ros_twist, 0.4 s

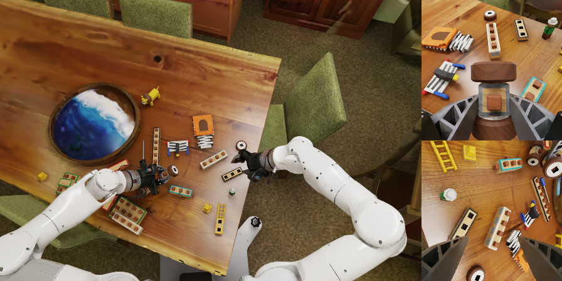R 434 -154 171, 16 57 -80, 46 68 58, 58. L 429 139 121, 33 -63 -71, -92 -39 -8, 31. Camera 55 -39 1285, 41 -1 -91, -4 -100 -1

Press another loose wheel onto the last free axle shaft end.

right_twist: {linear: {x: 0.001, y: -0.002, z: 0.001}, angular: {x: -0.01, y: 0.01, z: -0.01}}
right_gripper: {position: 0.058}
left_twist: {linear: {x: -0.102, y: 0.005, z: -0.022}, angular: {x: 0.98, y: -0.63, z: -1.36}}
left_gripper: {position: 0.019}
